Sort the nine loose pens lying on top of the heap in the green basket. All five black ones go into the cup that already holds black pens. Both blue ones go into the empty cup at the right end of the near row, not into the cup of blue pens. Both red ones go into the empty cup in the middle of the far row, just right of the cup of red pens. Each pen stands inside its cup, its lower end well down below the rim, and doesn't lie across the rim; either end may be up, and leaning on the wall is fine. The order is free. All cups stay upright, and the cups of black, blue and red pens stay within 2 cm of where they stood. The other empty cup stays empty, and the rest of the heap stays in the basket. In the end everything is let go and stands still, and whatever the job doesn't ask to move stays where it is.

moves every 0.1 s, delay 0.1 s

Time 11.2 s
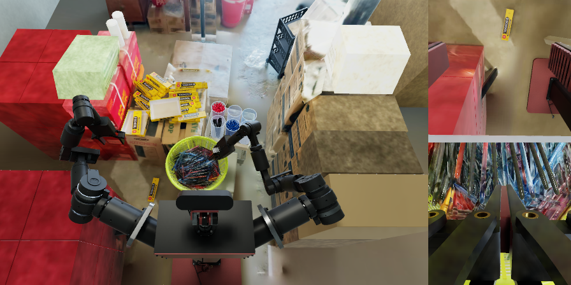C562 R499833394455589497474489596000e578789337 L377775390499600504600501503087e340749363

R500501500500500500516
hold
hold
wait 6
R495505493499500502500e500503492
R484519477498501505500e498511471
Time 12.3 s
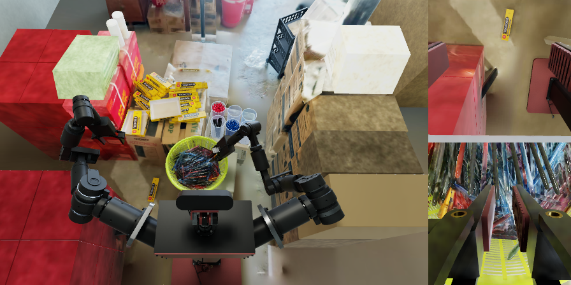C562 R499833394455589497474490596017e578790335 L377775390499600504600501503087e340749363

R472530460497504508500e495516449
R465531449495506510500e493515436
R468524453495506510500e492510440
R479514469497505507500e494504459
R492506487498502503500e497501482
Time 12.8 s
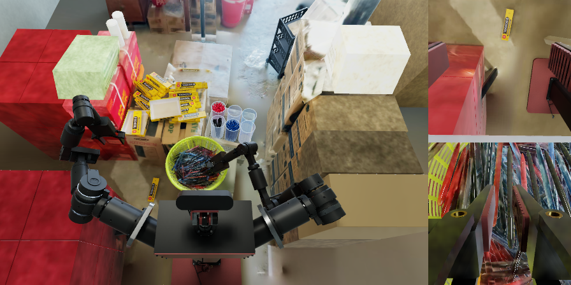C562 R486845376442581497483492598017e575796313 L377775390499600504600501503087e340749363

R498501497
hold
hold
hold
R502504500499501499500e500500500
R507513502496503499500e500500501
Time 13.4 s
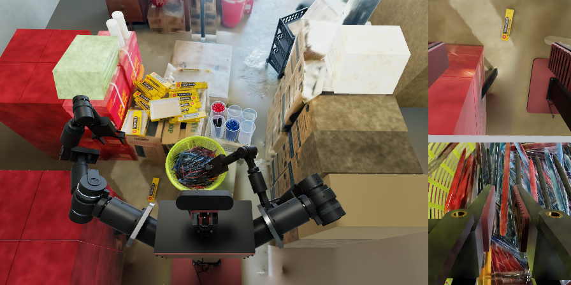C562 R485847374441581496484493598017e575796309 L377775390499600504600501503087e340749363

R508515502495503500500e500500501
R504509501497502500500e500500501
R501502500
hold
hold
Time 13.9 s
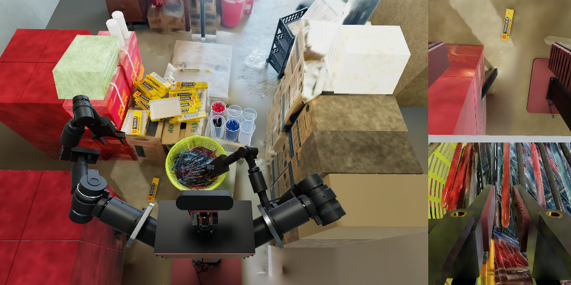C562 R486850374441581495487497599017e575796309 L377775390499600504600501503087e340749363

hold
R502504500499500500500e499500501
R506511501497502499500e499500502
R507512501496502499500e499500502
R504506500e499500502
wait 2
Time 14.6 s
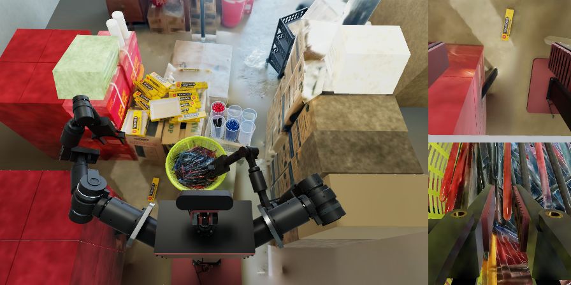C562 R488853374441580492488501599017e574796310 L377775390499600504600501503087e340749363

hold
hold
R500501500500501499491
R501501500500501499491
R501501500500500500495
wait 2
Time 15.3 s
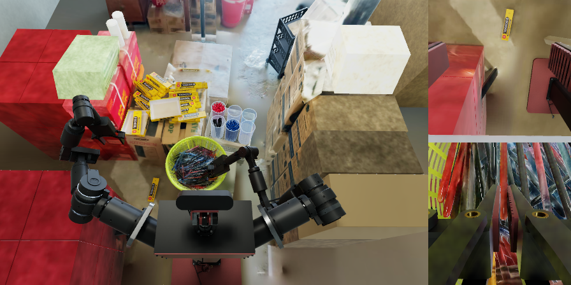C562 R488853375441581493489501599006e574796310 L377775390499600504600501503087e340749363

hold
R486485498500500504495
R471470497501499509495
R489466515505495501495e510498531
R512468534508492491495e518495560
R525470546511490487495
